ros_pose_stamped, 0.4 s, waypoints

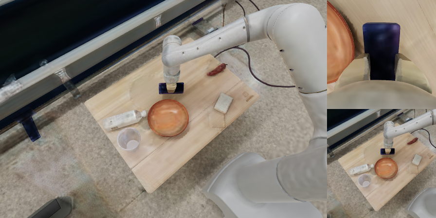R 634 31 75, 0 0 -100, 78 -62 0, 51. Camera 241 413 900, 35 -29 -89, -64 -77 0
pose: {position: {x: 0.6343, y: 0.0308, z: 0.0750}, orientation: {x: -0.900, y: -0.435, z: 0.000, w: 0.000}}
gripper: {position: 0.0510}

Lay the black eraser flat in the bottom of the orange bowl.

pose: {position: {x: 0.5483, y: 0.1249, z: 0.0868}, orientation: {x: -0.771, y: -0.637, z: 0.000, w: 0.000}}
gripper: {position: 0.0105}
